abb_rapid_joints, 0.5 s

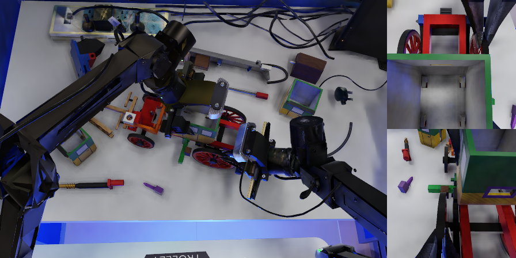R joints 13 74 26 3 -48 -40, 246 -116 89, 26 83 -49, 95 -30 0, 8. L joints -39 124 112 -65 26 66, 324 -48 124, -15 -47 -87, -95 30 0, 70. Camera -4 10 856, 38 -7 -92, -4 -100 6
T_ROB_R: MoveAbsJ [13.1,74.5,25.9,3.0,-48.2,-40.1], vmax, fine, tool0;
T_ROB_R: g_MoveTo 8.0;
T_ROB_L: MoveAbsJ [-38.7,123.5,112.2,-65.3,26.1,66.3], vmax, fine, tool0;
T_ROB_L: g_MoveTo 69.8;

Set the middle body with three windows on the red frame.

T_ROB_R: g_MoveTo 0.0;
T_ROB_L: MoveAbsJ [-39.7,124.5,113.4,-64.8,26.8,65.3], vmax, fine, tool0;
T_ROB_L: g_MoveTo 28.5;
